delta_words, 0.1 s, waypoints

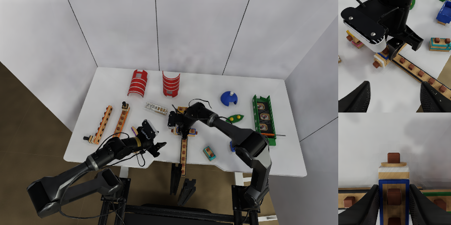R 62 927 422, -24 97 3, 10 -1 99, 31. L -35 812 331, 65 63 42, 55 -1 -83, 54. Camera 993, 1 87 49, 100 -1 0

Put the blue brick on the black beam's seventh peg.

R left 2 down 5 near 4 tipaway 0 close 31 L left 1 away 1 tipaway 0 open 1
